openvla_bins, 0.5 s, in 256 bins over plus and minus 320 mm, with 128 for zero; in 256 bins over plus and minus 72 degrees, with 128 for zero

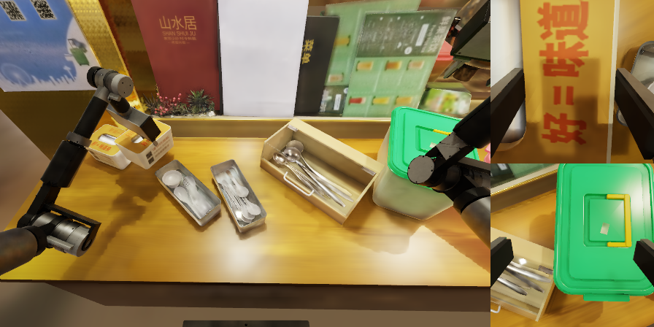R 473 -183 491, 22 18 96, 91 31 -26, 70. L -341 -84 830, 5 42 91, 86 45 -25, 45. Base. Head 0 50. Camera 734, 0 -64 -76

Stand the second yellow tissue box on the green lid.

128 128 128 128 128 128 218 212 133 79 130 164 158 0 128 128 128 128 128
